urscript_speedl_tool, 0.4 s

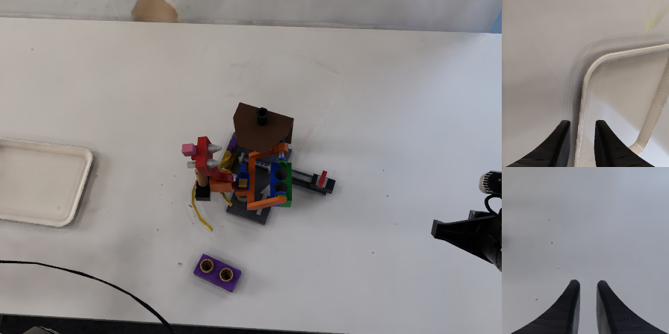R 316 624 209, 11 79 60, 99 -2 -16, 12. L -576 804 272, 30 81 51, 5 -54 84, 18. Camera 873, -2 90 43, 100 2 0

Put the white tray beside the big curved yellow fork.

speedl(in_tool([0.000, 0.000, 0.000, 0.00, 0.00, 0.00]), a=5) # right
rq_move(227) # right
speedl(in_tool([0.001, 0.002, 0.024, 0.01, 0.00, 0.00]), a=5) # left
rq_move(210) # left
